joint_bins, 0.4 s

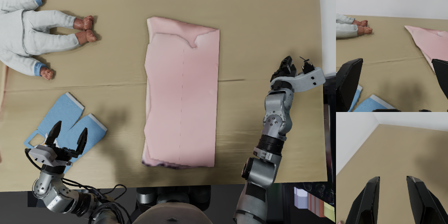R joints -62 -34 -12 50 59 16 -27, 459 -363 148, 77 -48 -42, -64 -60 -49, 29. L joints -11 26 59 -28 -10 58 -66, 259 303 173, 94 -27 -23, -24 -96 13, 82. Camera 301 4 713, 1 2 -100, 0 -100 -2

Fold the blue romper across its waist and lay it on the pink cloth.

128 128 128 128 128 128 128 94 105 137 101 168 98 123 192 255
